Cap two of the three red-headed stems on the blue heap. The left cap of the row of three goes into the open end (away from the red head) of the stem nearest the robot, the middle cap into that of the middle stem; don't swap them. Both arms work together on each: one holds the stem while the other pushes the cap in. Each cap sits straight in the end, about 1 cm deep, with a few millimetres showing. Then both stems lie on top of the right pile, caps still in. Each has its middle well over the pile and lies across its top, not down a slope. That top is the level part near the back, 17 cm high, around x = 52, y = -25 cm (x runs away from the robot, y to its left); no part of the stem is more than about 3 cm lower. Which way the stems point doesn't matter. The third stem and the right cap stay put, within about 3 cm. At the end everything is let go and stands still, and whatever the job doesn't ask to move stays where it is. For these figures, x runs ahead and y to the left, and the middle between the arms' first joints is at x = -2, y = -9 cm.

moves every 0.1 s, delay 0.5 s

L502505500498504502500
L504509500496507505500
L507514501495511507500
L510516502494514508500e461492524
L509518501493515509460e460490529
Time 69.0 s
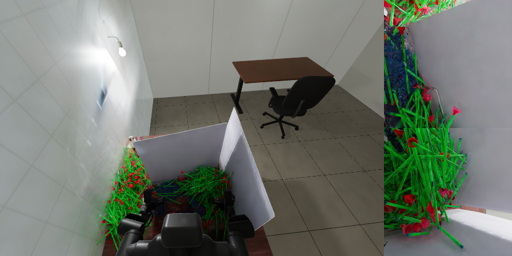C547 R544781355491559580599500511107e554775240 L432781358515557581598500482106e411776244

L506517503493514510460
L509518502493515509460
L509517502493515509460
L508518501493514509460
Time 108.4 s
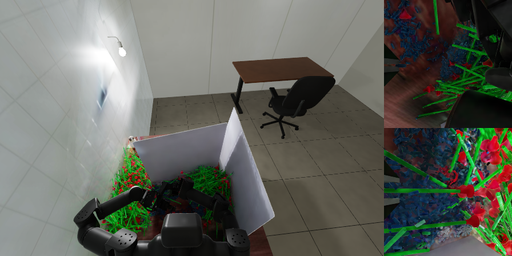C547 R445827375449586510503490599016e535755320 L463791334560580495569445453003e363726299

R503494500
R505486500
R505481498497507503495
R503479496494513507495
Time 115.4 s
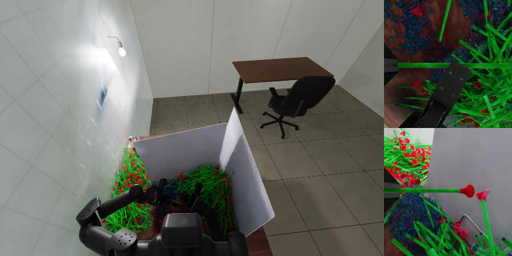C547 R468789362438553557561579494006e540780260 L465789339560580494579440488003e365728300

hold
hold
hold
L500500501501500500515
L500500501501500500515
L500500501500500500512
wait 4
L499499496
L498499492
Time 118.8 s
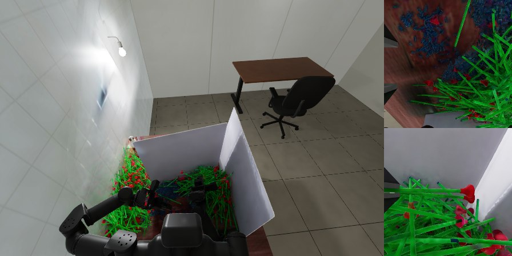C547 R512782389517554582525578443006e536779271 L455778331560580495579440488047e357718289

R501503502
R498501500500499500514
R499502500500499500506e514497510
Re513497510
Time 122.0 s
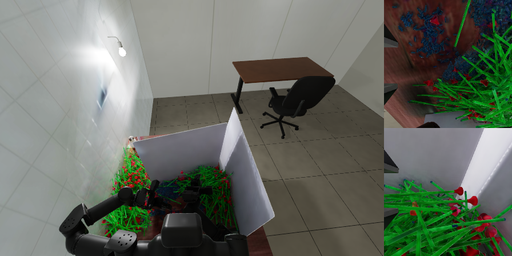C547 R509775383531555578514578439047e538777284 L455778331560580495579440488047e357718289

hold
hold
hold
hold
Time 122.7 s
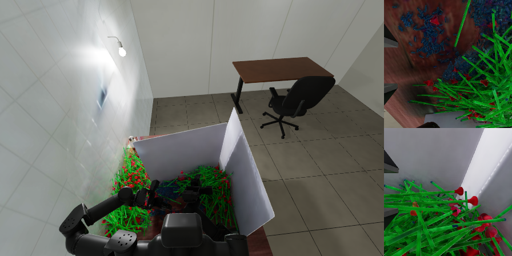C547 R509775383531555578514578439047e538777284 L455778331560580495579440488047e357718289

done
